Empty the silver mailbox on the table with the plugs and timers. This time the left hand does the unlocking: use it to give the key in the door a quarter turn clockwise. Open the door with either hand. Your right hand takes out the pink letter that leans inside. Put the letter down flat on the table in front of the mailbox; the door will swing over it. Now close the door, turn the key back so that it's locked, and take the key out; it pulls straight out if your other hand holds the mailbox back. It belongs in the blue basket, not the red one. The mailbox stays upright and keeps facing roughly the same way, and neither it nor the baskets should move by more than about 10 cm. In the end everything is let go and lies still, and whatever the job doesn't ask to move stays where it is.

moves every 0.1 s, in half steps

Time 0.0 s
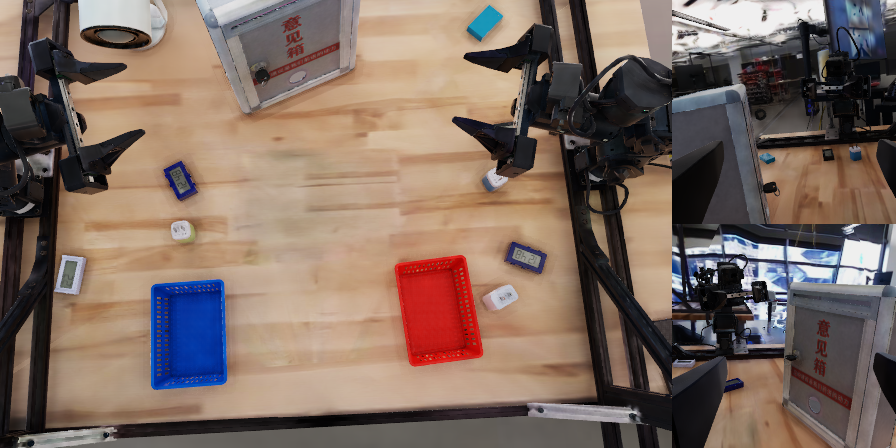C578 R541654324402487517519490598080 L438651321596487526528515405080

L506496504492496495500
L513492509485492491500
L519492513475488488492
L521492515469486486492
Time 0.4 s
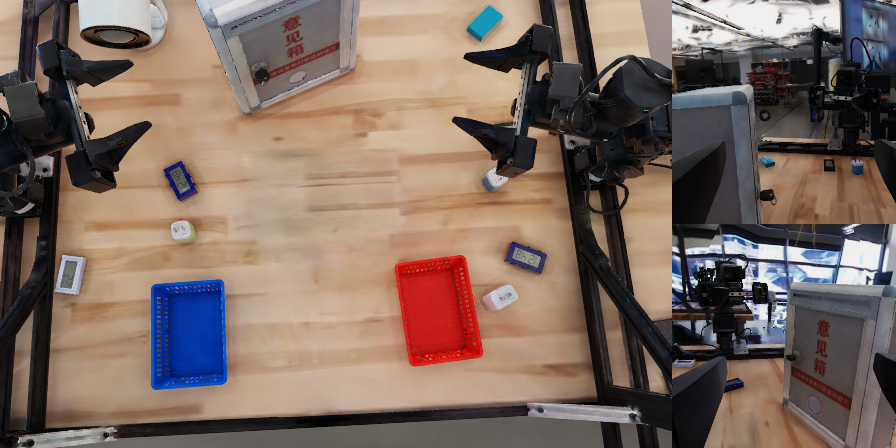C578 R541654324402487517519490598080 L441650322593484533534502406075

L521494515465484484489
L521494515465484484494
L519496513465484484491
L519500511465486484494
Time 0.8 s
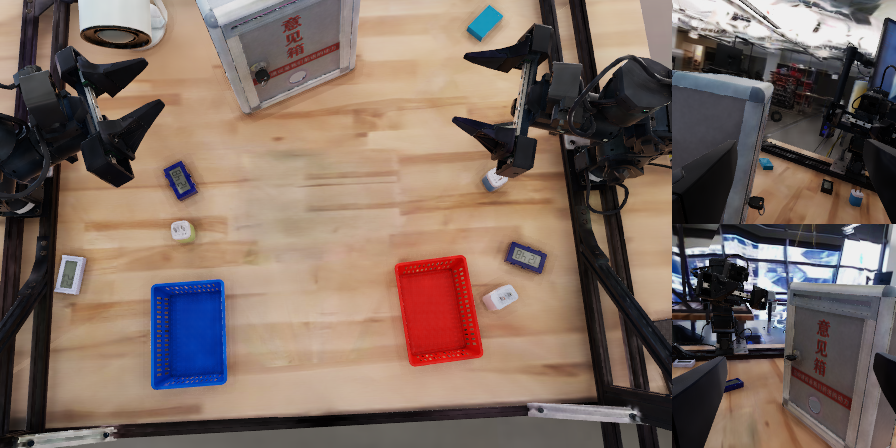C578 R541654324402487517519490598080 L445649324587484547542475413064

L521506511467486484491
L521506513467484484494
L521510511467486484492
L521510509467486484494
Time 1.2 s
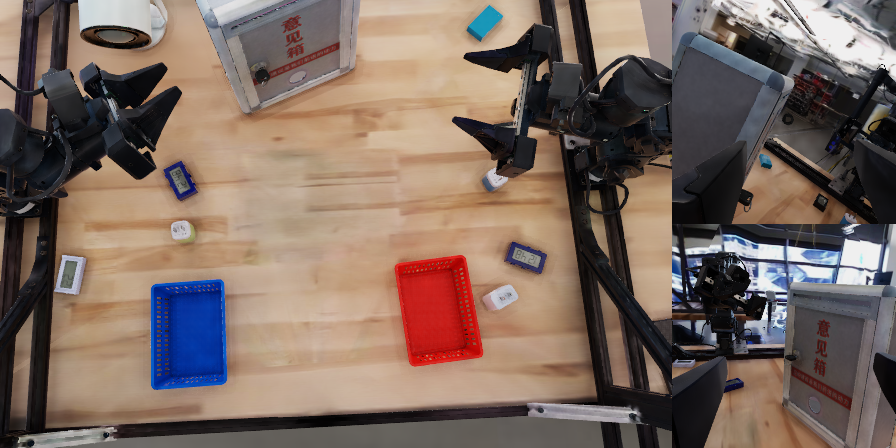C578 R541654324402487517519490598080 L450651326580488559547452426054

L523514510467484482491
L524514508467484482494
L524518508467484480492
L526520508469484480494
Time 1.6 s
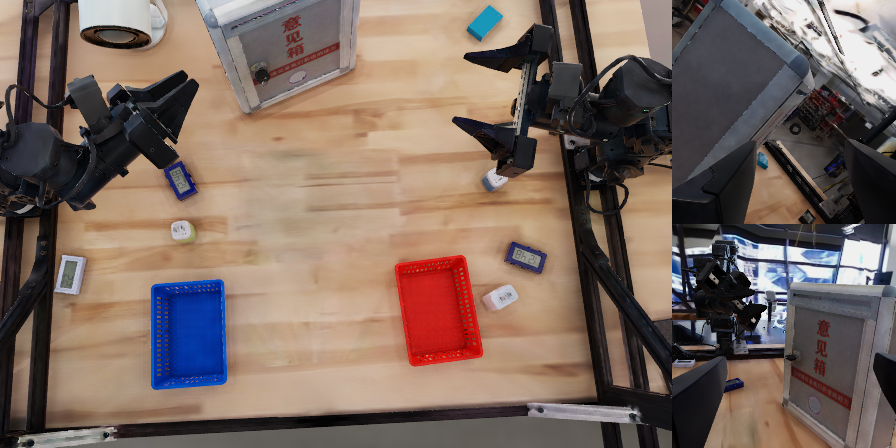C578 R541654324402487517519490598080 L456655327571492570546431444044

L525522510469482478491
L526524508471482478494
L525530510472480476494
L526530508473480476500
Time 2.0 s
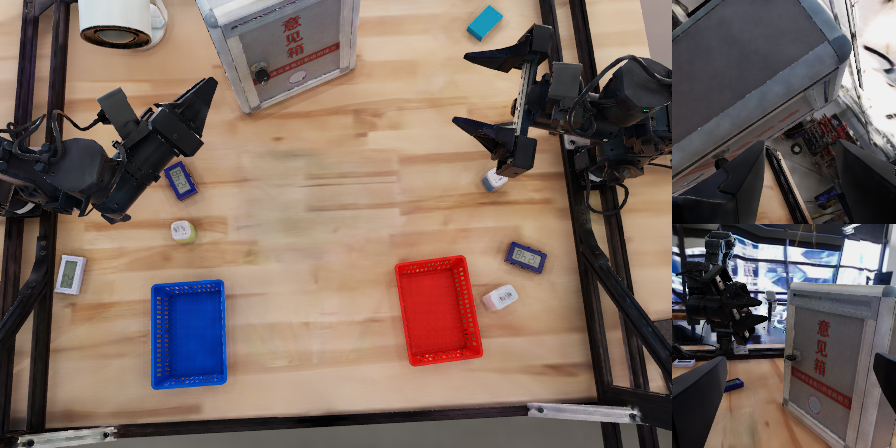C578 R541654324402487517519490598080 L461659328561496579540416465036

L526532508476480474500
L526534506476480474500
L524538508478480472500
L524540508480480473500
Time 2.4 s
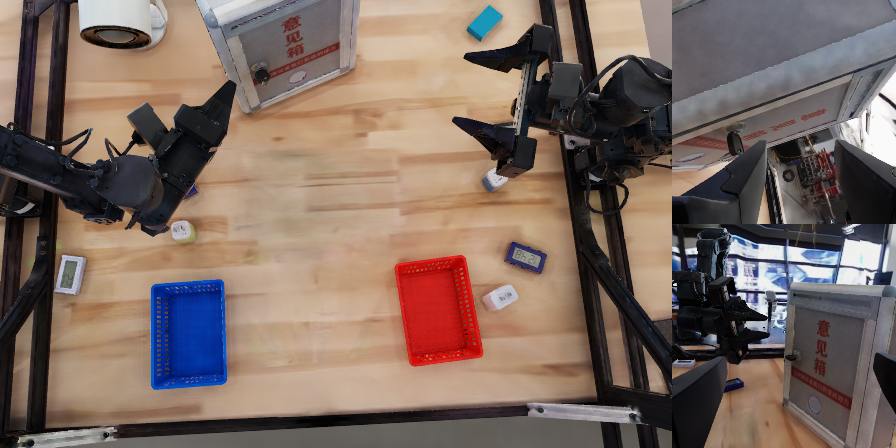C578 R541654324402487517519490598080 L467666329548499588527405484035

L520538505482480473500
L514534503485482477500
L510528503489486481500
L506516502495492492500
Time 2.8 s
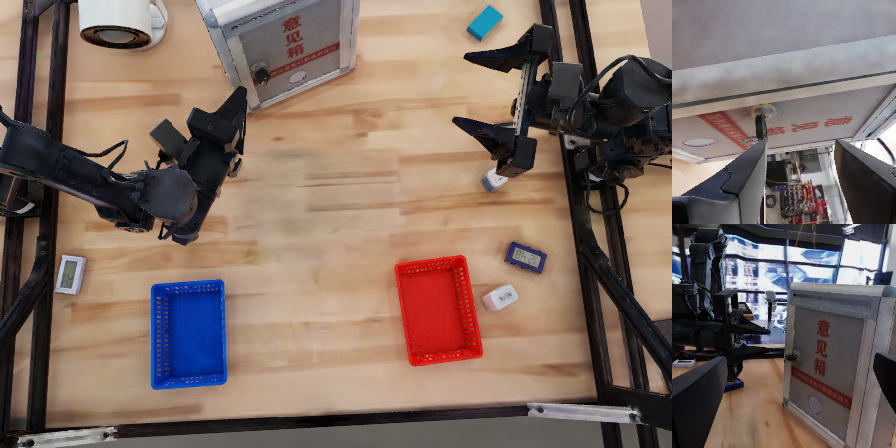C578 R541654324402487517519490598080 L470672330539500592514401495035

L506514500497494492500
L504514500497494490500
L504514500497494490500
L504512502497494492500
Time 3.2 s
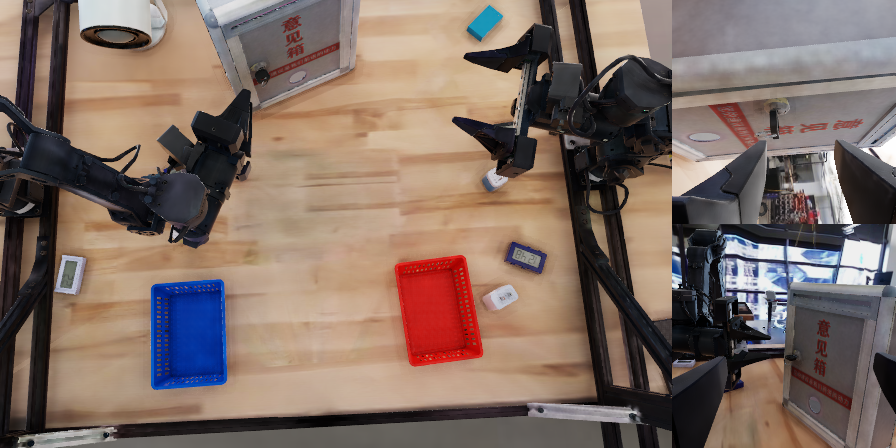C578 R541654324402487517519490598080 L471675330535500594508400497035

L504512500496494494500
L502510500496496494500
L502510500496496494500
L502510500496494494500
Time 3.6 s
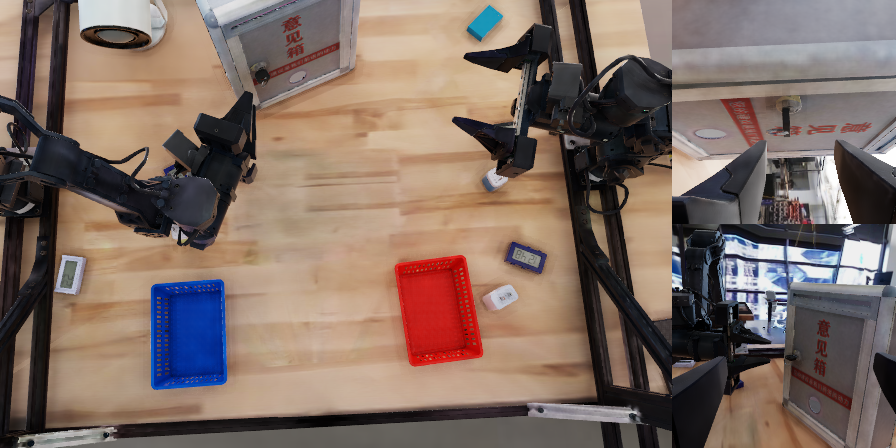C578 R541654324402487517519490598080 L472677330532501595504400500035

L502508500
hold
hold
hold
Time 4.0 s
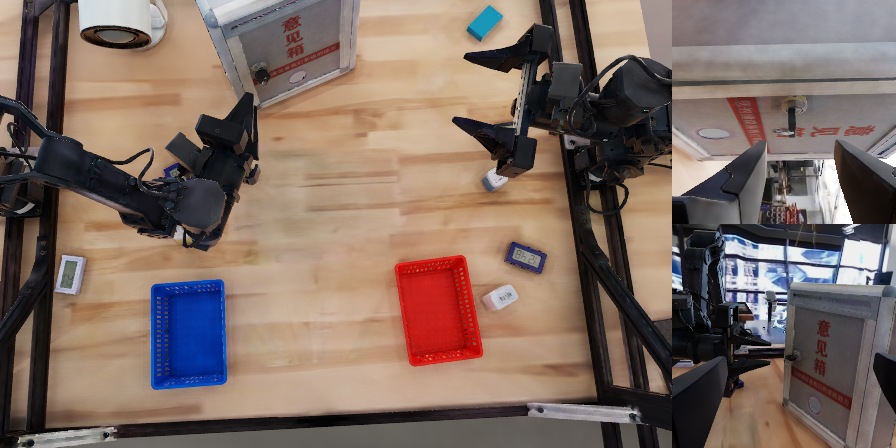C578 R541654324402487517519490598080 L472677330530501595503400500035

hold
L507502514
L512502527500502500500
L514502531
L512502525
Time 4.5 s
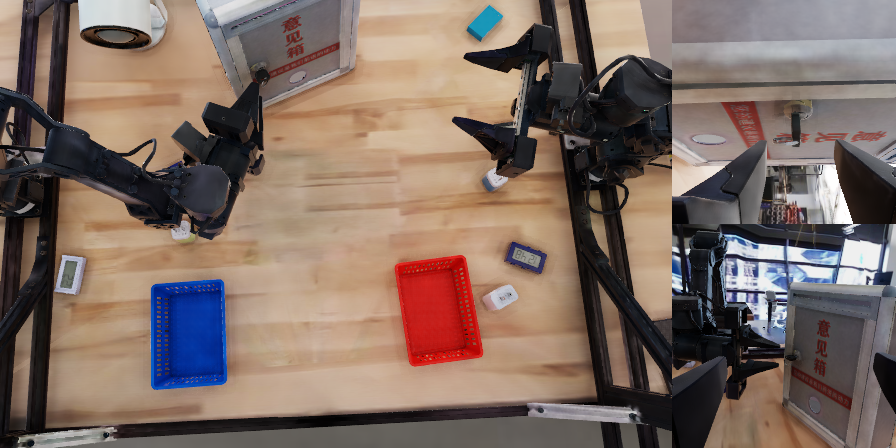C578 R541654324402487517519490598080 L474678335531501595503400501035

L511500521
L507502516500502500500
L505502514
L503500510
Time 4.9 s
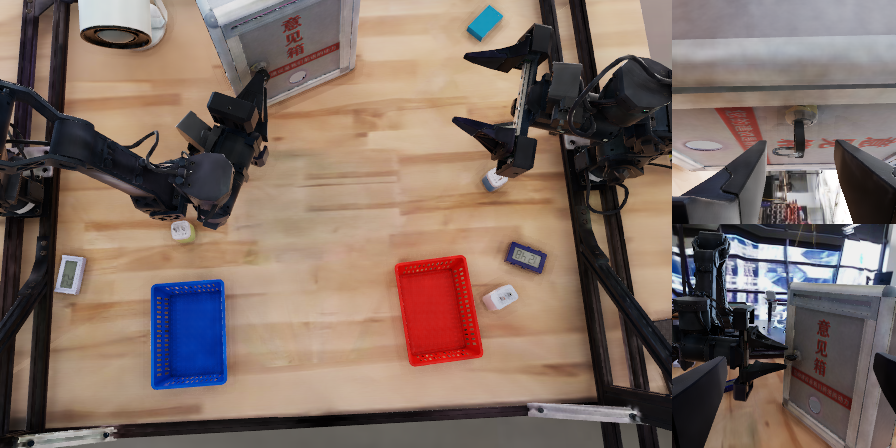C578 R541654324402487517519490598080 L475678338532502595503400501035

L503500510
L503500508
L503500508
L503502508
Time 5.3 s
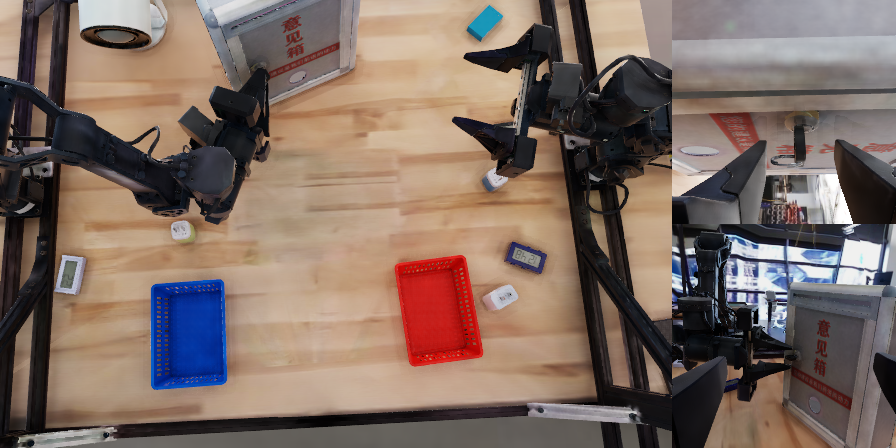C578 R541654324402487517519490598080 L476678340532502595503400501035

L502502506
L502500504500500500492
L500500500500500500492
L500500500500500500484
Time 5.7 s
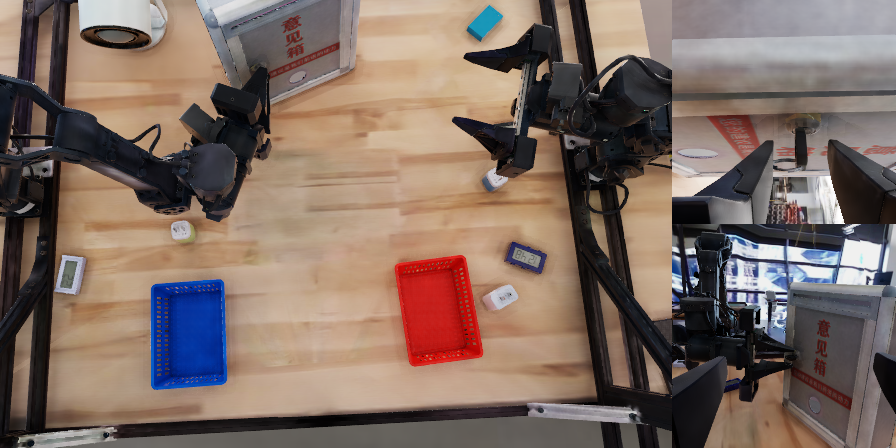C578 R541654324402487517519490598080 L476678341532502595503400501025

L500500500500500500484
L500500500500500500486
L500500500500500500489
L500500500500500500492
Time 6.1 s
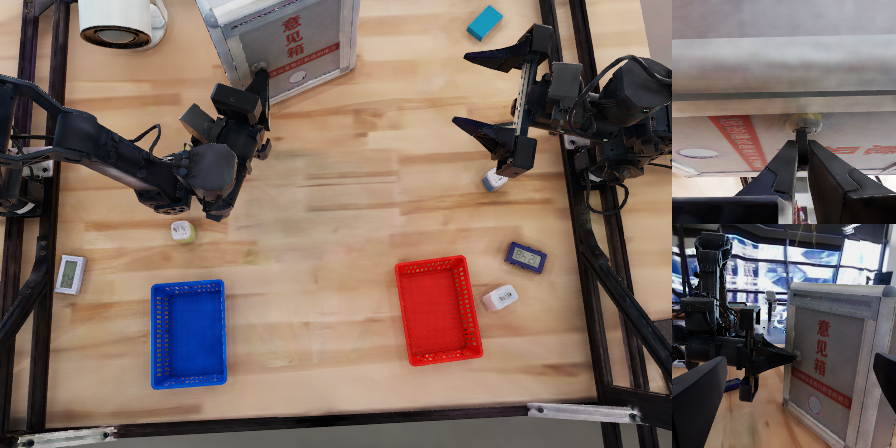C578 R541654324402487517519490598080 L476678341532502595503400501005

L500502500500500500495
hold
hold
hold
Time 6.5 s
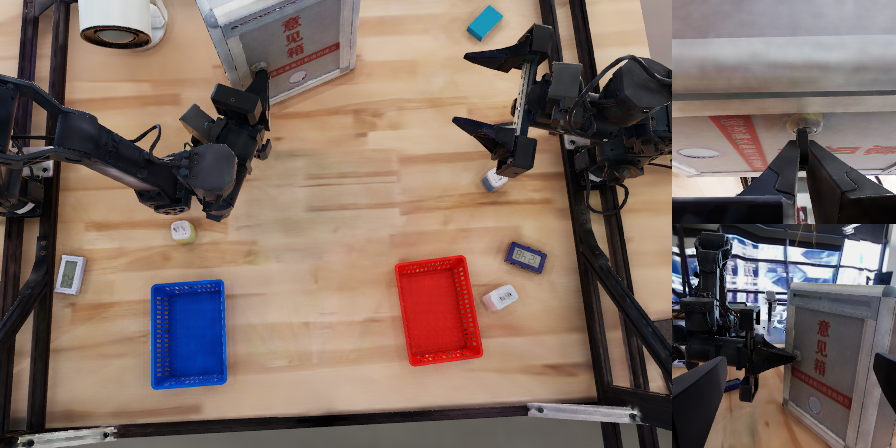C578 R541654324402487517519490598080 L476678341532502595503400501004

L500500500497502510497
L500502500493502520497
L500500498488502529497
L500502500486502535497
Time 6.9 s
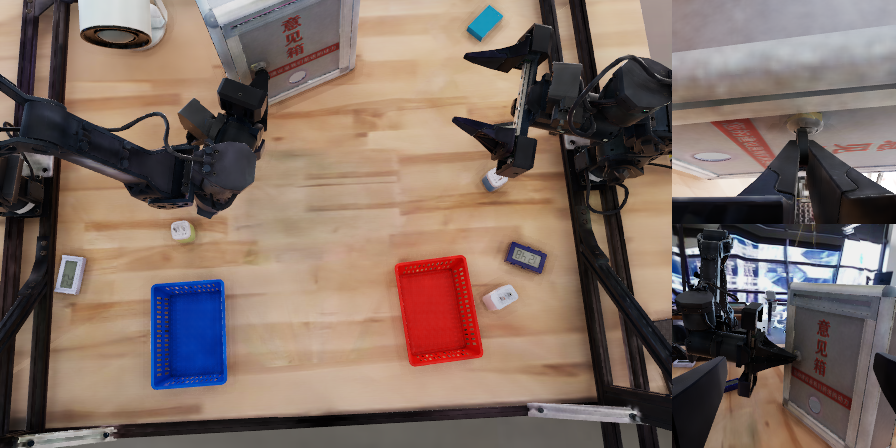C578 R541654324402487517519490598080 L476679341531512594518402506004

L500502498486502537497
L500502500486502537497
L500500498484504537497
L500502500484504537497
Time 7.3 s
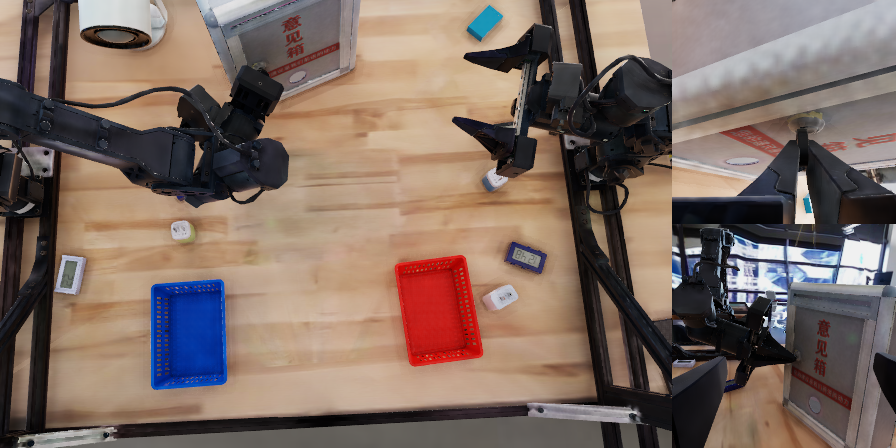C578 R541654324402487517519490598080 L475679341527530591542411516004

L498502500484502537497
L498502498486502537497
L498500498486502537497
L498502498483504539497
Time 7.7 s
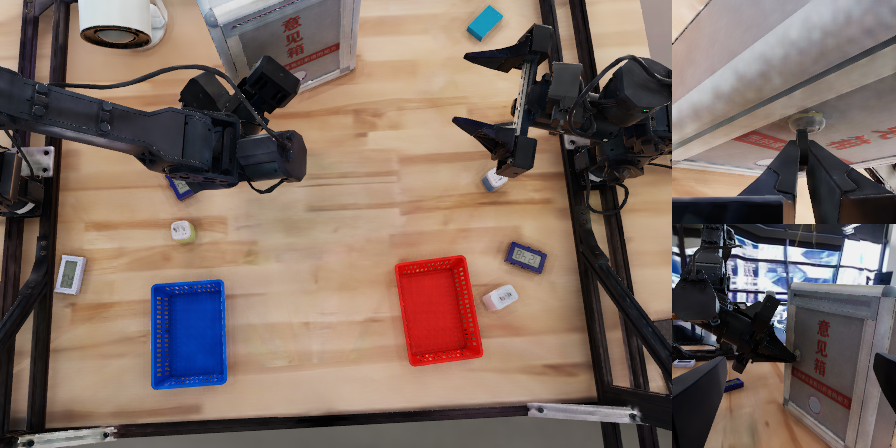C578 R541654324402487517519490598080 L475679340519546587564427525004

L500502500483502539497
L500504498485502539497
L498502498485502539497
L498502498483504539497
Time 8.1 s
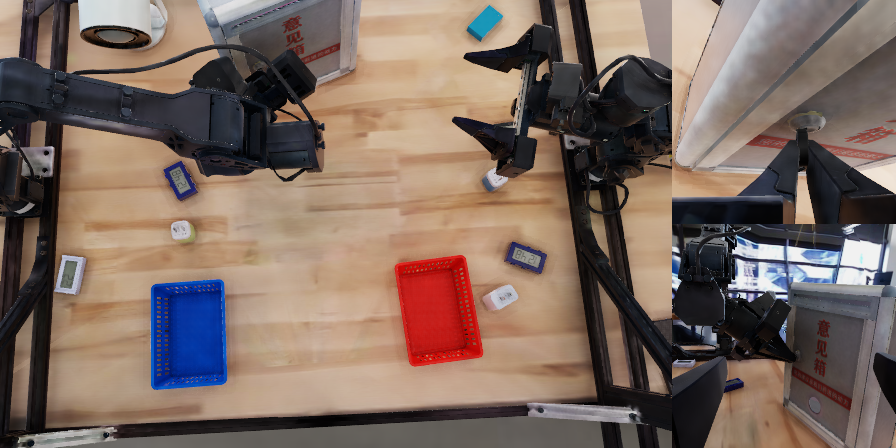C578 R541654324402487517519490598080 L474679340506559581581449531004

L496502500483504539497
L498502498486504537497
L496504498485502539497
L496502498483502539497
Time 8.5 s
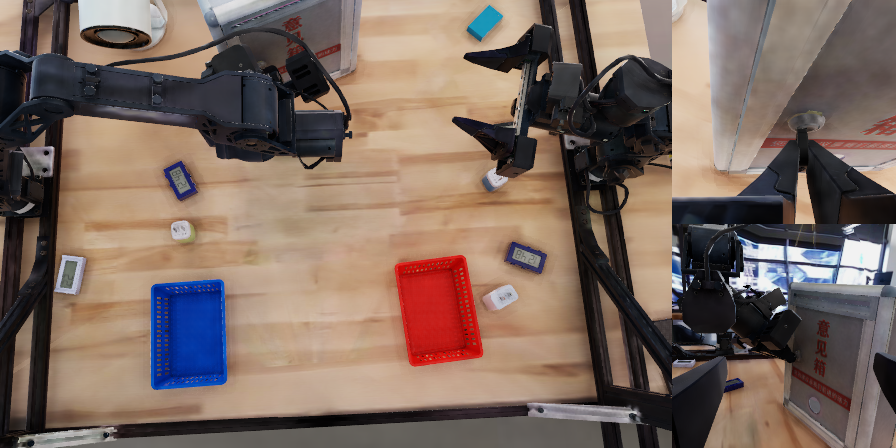C578 R541654324402487517519490598080 L474679340491567574591475534004

L498502498483502539497
L496502498483504539497
L498504498490502523497
L498502498497500508497
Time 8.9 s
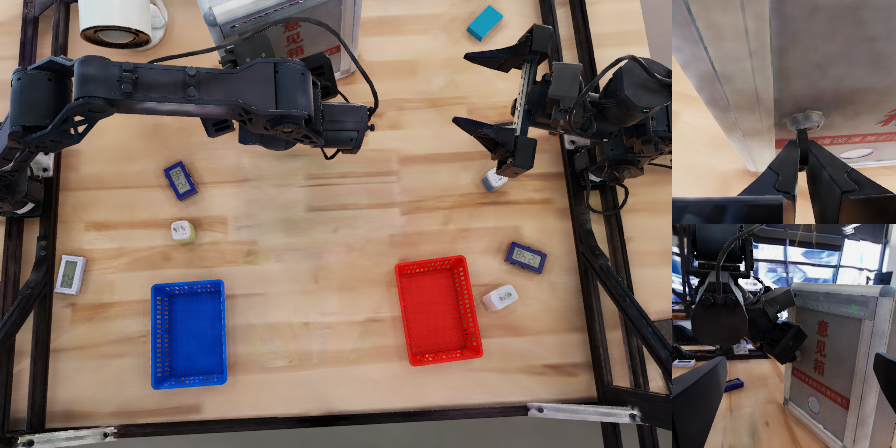C578 R541654324402487517519490598080 L473679340478570568594497533004

hold
hold
hold
hold
L507502492502504502509
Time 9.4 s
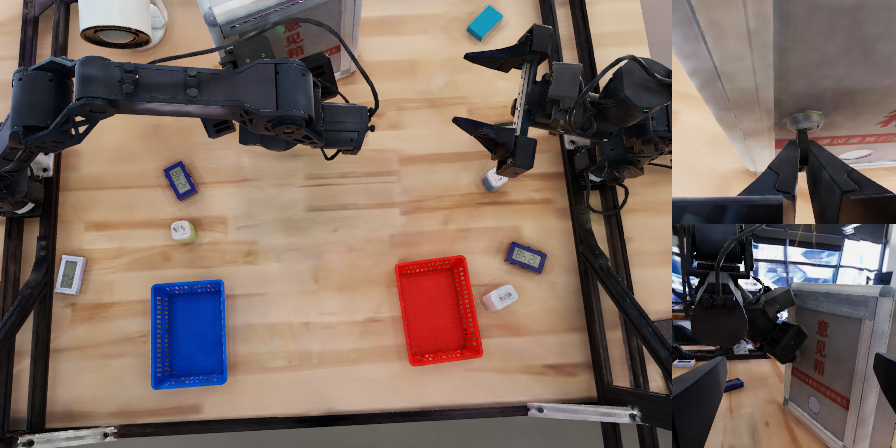C578 R541654324402487517519490598080 L473679340478569569594497533004

L511502487504508502500
L518500477506512502500
L520500475506512502509
L524500473508514503500
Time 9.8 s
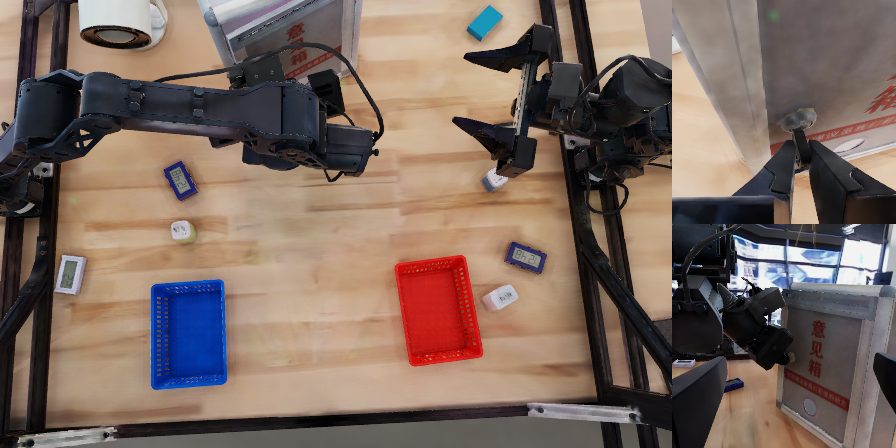C578 R541654324402487517519490598080 L476679335482566573597498526007

L524500475508514503500
L526500478508514503509
L528500478508512501500
L517502485504508500515
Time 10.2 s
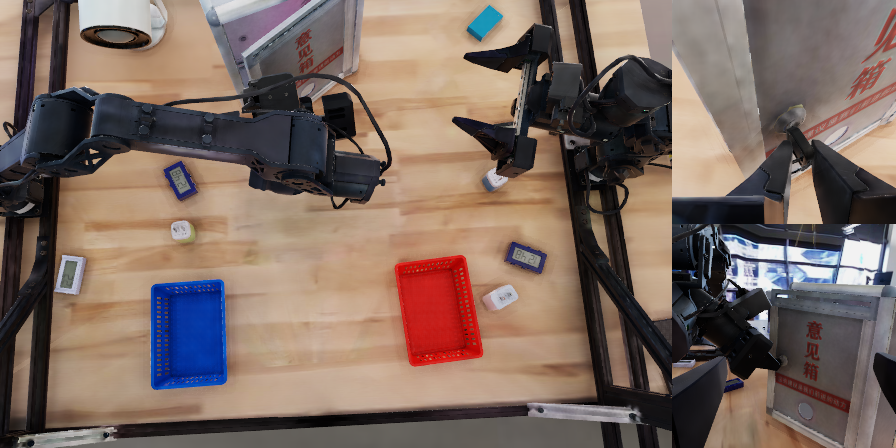C578 R541654324402487517519490598080 L481680331488562577599498517012

L506500496502502500514
L500500502500500500510
hold
hold
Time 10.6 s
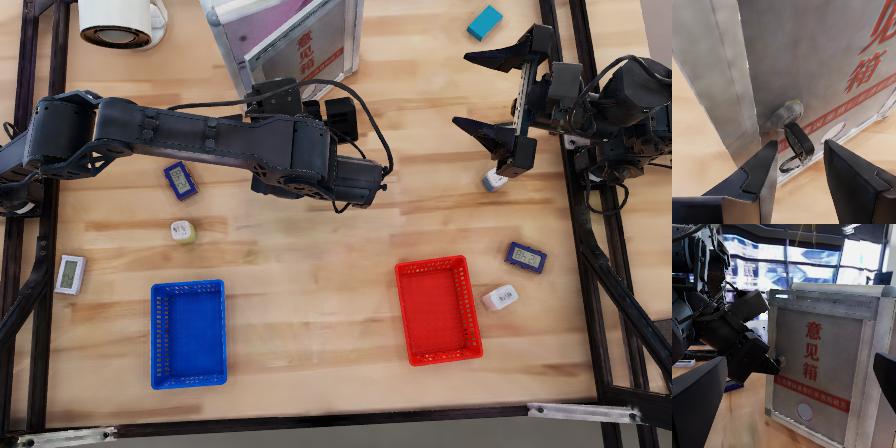C578 R541654324402487517519490598080 L481680330489562577599498516024

hold
hold
L501496492508506503500
L501496482514514505500
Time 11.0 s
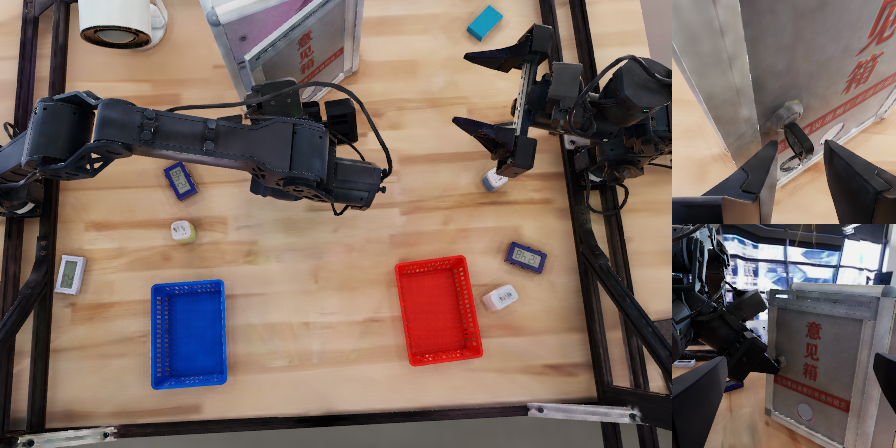C578 R541654324402487517519490598080 L481680330490560580599498514024

L502494470520522507500
L504494464524528508500
L484500465526528506495
L466508466524526502495
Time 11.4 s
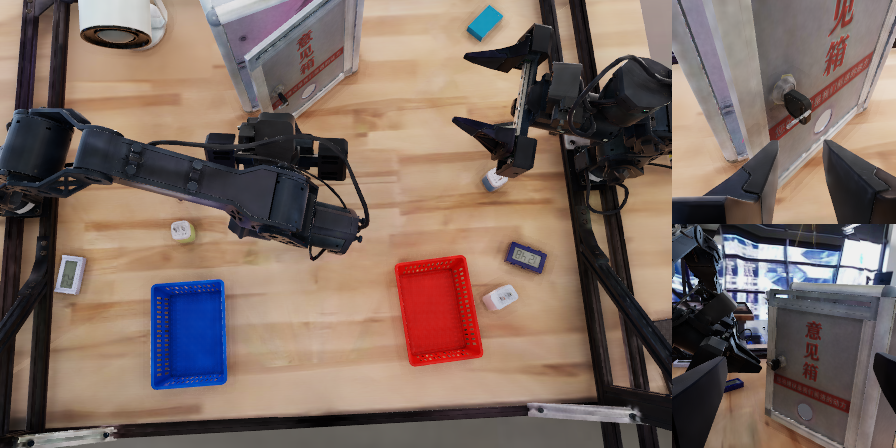C578 R541654324402487517519490598080 L479680323503546588600503495021

R497494490500498496500 L447520479518522499495
R493488480499496492500 L439524488514522499495
R495490482500496494500 L454518495508514499495
R496486476501494490495 L469516514506522498495
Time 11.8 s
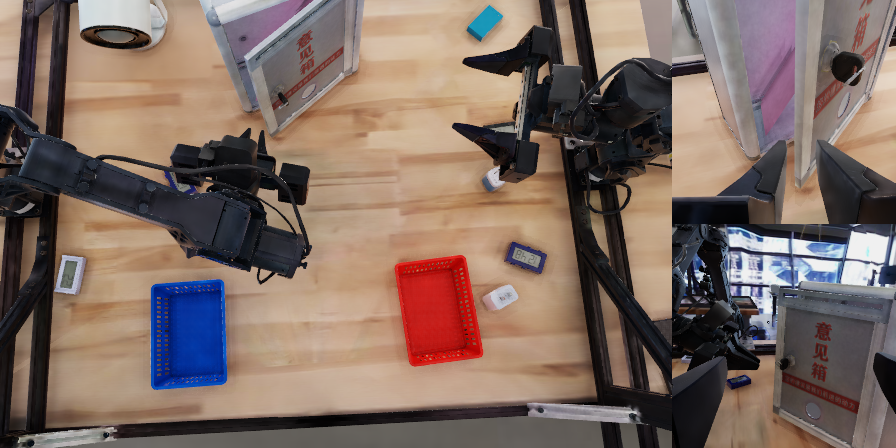C578 R540652321402490515515490598079 L469683321516539591598502482015

R492480467501492486495 L472518534506530498495
R495474460501492486495 L479524549508538499495
R496478464503494486495 L491520550504536498495
R498480466505494488495 L515512553502532498495
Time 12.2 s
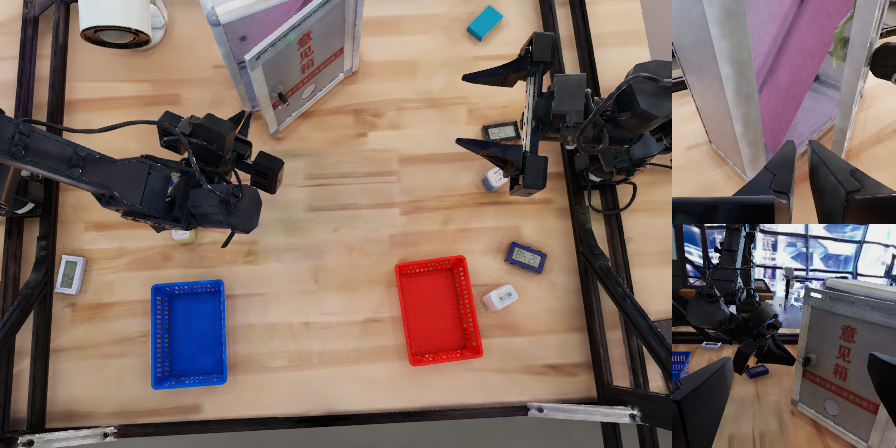C578 R539647314400500509509487599072 L466687331538536585591503458005

R500482470505494488495 L535510554500528500495
R502484476505494490495 L551506517502520500500
R503486478505494492495 L563502480500514500500
R501492486504498496495 L544500473500506500500
